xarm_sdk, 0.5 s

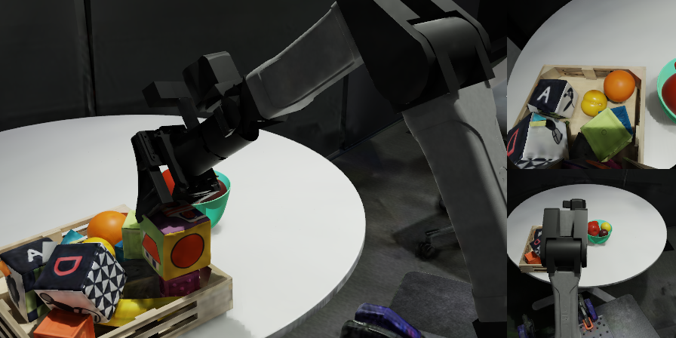R 517 -165 142, 79 3 -62, -16 -96 -25, 65. Camera 41 496 577, 40 -81 -42, -90 -44 0
arm.set_servo_cartesian([517.2, -164.7, 141.6, -158.0, -48.4, -26.2])
arm.set_gripper_position(745)

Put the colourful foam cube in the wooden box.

arm.set_servo_cartesian([517.1, -165.4, 126.9, -157.8, -47.6, -26.4])
arm.set_gripper_position(701)
